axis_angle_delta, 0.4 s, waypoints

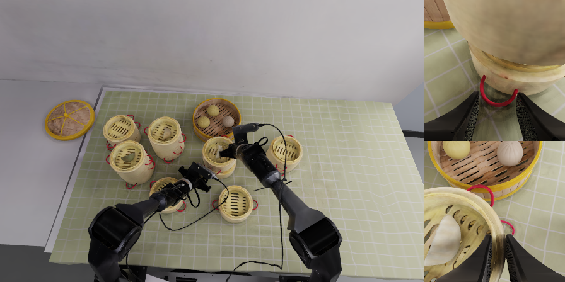R 467 -53 132, 51 16 -84, 29 -96 -1, 14. L 396 65 24, 61 -41 -68, -55 -83 0, 40. Camera 76 19 926, 46 2 -89, 7 -100 1

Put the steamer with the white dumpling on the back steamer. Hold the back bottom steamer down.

right position: 0.0 0.1 -0.7; rotation: -0.14 -0.97 0.21 0.6; gripper: 0.0
left position: 0.1 0.3 0.0; rotation: 0.00 0.18 0.98 0.4; gripper: 0.0
